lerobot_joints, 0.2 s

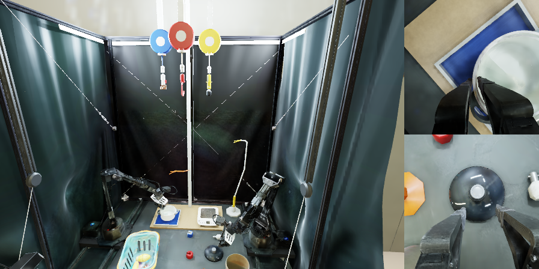R joints 39 -25 63 -50 38 92, -78 -221 94, 14 58 -80, 97 -25 -2, 39. L joints 36 -3 40 13 33 -30, 229 206 74, 30 -19 -94, -55 -84 0, 6. Camera -999 -168 1026, 96 6 -28, 6 -100 1
{"right_j1.pos": 39.2, "right_j2.pos": -24.9, "right_j3.pos": 63.4, "right_j4.pos": -49.7, "right_j5.pos": 37.9, "right_j6.pos": 92.4, "right_grip.pos": 65, "left_j1.pos": 35.7, "left_j2.pos": -3.3, "left_j3.pos": 40.3, "left_j4.pos": 12.5, "left_j5.pos": 32.7, "left_j6.pos": -30.4, "left_grip.pos": 10}

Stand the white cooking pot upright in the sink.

{"right_j1.pos": 39.2, "right_j2.pos": -24.9, "right_j3.pos": 63.4, "right_j4.pos": -49.7, "right_j5.pos": 37.9, "right_j6.pos": 92.4, "right_grip.pos": 67, "left_j1.pos": 35.7, "left_j2.pos": -2.2, "left_j3.pos": 41.1, "left_j4.pos": 13.2, "left_j5.pos": 30.7, "left_j6.pos": -31.3, "left_grip.pos": 0}
